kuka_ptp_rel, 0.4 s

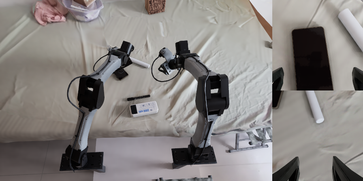R joints 4 114 87 -31 -26 -31, 484 -170 109, 44 47 -77, 69 -72 -4, 47. L joints -25 142 127 -51 -25 -49, 549 98 67, 52 23 -83, 47 -88 5, 98. Camera -116 -9 889, 50 0 -87, -4 -100 -3

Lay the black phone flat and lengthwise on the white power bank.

R: PTP_REL {A1 -0.35, A2 -1.91, A3 -1.02, A4 -1.24, A5 0.63, A6 0.31}
R: GRIP(47.8)
L: PTP_REL {A1 0.04, A2 2.96, A3 4.40, A4 -2.43, A5 -1.79, A6 -3.17}
L: GRIP(97.9)
